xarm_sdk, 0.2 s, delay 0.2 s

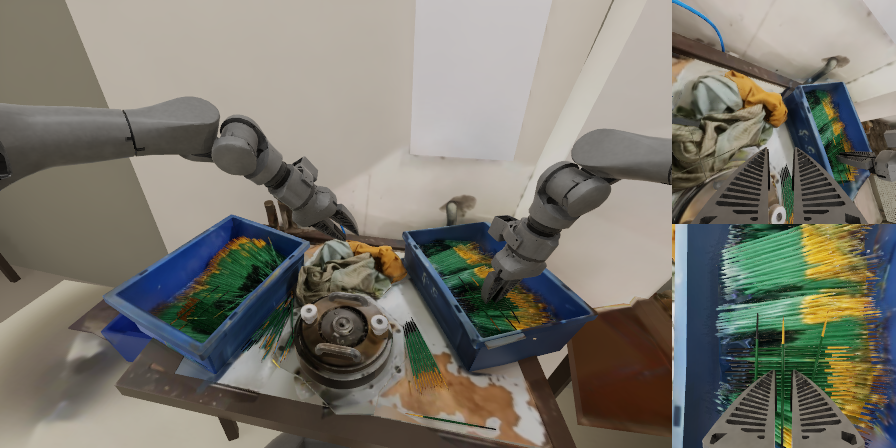R 376 -381 114, 15 3 -99, 19 -98 0, 19. L 445 -11 258, 32 -59 -74, -20 -80 56, 31. Base. Camera -117 26 636, 85 -1 -53, 0 -100 2
right.set_servo_cartesian([376.3, -380.8, 114.0, 179.8, -9.0, 10.8])
right.set_gripper_position(138)
left.set_servo_cartesian([445.3, -11.4, 258.4, 142.9, -21.8, 2.0])
left.set_gripper_position(220)
base.move(0.0, 0.0, 0.0)

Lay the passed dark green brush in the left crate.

right.set_servo_cartesian([376.4, -380.6, 112.3, 179.8, -9.0, 10.8])
right.set_gripper_position(0)
left.set_servo_cartesian([445.2, -11.4, 258.6, 142.9, -21.8, 2.1])
left.set_gripper_position(228)
base.move(-0.2, 0.0, 0.0)
